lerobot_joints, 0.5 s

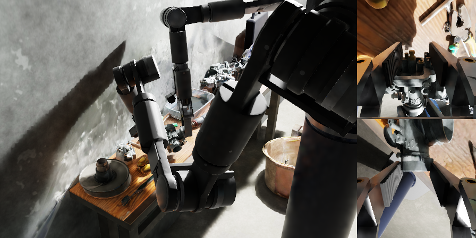R joints -27 103 23 -42 66 89 5, 423 40 75, -21 15 -97, 68 -69 -26, 38. L joints -110 -90 128 -95 -31 89 -98, 485 108 39, 5 -46 -89, 80 -51 31, 37. Camera -120 886 774, 47 -69 -55, -83 -56 0
{"right_j1.pos": -27.3, "right_j2.pos": 103.5, "right_j3.pos": 23.3, "right_j4.pos": -41.5, "right_j5.pos": 65.7, "right_j6.pos": 89.4, "right_j7.pos": 4.6, "right_grip.pos": 51, "left_j1.pos": -109.5, "left_j2.pos": -89.8, "left_j3.pos": 128.4, "left_j4.pos": -95.3, "left_j5.pos": -31.4, "left_j6.pos": 89.3, "left_j7.pos": -98.3, "left_grip.pos": 49}

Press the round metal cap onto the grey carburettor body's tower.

{"right_j1.pos": -27.1, "right_j2.pos": 104.2, "right_j3.pos": 23.6, "right_j4.pos": -39.8, "right_j5.pos": 65.5, "right_j6.pos": 89.0, "right_j7.pos": 3.5, "right_grip.pos": 36, "left_j1.pos": -109.5, "left_j2.pos": -89.8, "left_j3.pos": 128.4, "left_j4.pos": -95.2, "left_j5.pos": -31.4, "left_j6.pos": 89.4, "left_j7.pos": -98.3, "left_grip.pos": 0}
